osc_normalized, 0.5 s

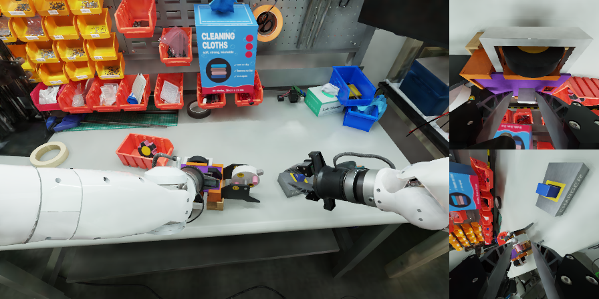R 458 -196 145, 64 51 -58, -50 -29 -81, 32. L 538 47 94, 70 -14 -70, 20 98 0, 37. Camera 96 17 658, 68 -8 -73, -12 -99 0

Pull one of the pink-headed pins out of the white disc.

[0.000, 0.000, 0.000, 0.000, 0.000, 0.000, 0.24, -0.053, 0.015, 0.041, 0.000, 0.000, 0.000, 0.13]
